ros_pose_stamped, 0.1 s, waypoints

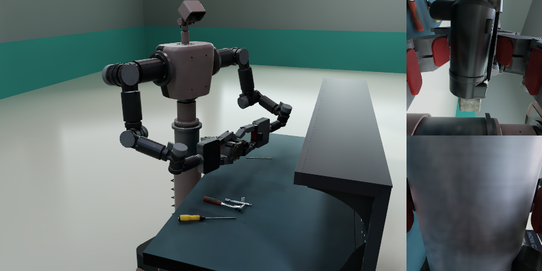R 304 43 214, -1 100 -3, -2 3 100, 9. L 303 56 218, 2 -100 -2, -3 -2 100, 51. Base. Camera 1343 -1307 883, -64 69 -34, 73 68 0
right_pose: {position: {x: 0.3037, y: 0.0434, z: 0.2142}, orientation: {x: -0.013, y: 0.716, z: 0.697, w: 0.003}}
right_gripper: {position: 0.0085}
left_pose: {position: {x: 0.3032, y: 0.0557, z: 0.2182}, orientation: {x: 0.713, y: -0.005, z: 0.016, w: 0.701}}
left_gripper: {position: 0.0514}
base: {forward: 0.0000, left: 0.0000, turn_left: 0.000}

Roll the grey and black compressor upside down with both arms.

right_pose: {position: {x: 0.3037, y: 0.0435, z: 0.2146}, orientation: {x: -0.012, y: 0.716, z: 0.698, w: 0.003}}
right_gripper: {position: 0.0000}
left_pose: {position: {x: 0.3033, y: 0.0554, z: 0.2188}, orientation: {x: 0.713, y: -0.007, z: 0.017, w: 0.701}}
left_gripper: {position: 0.0522}
base: {forward: 0.0000, left: 0.0000, turn_left: 0.006}
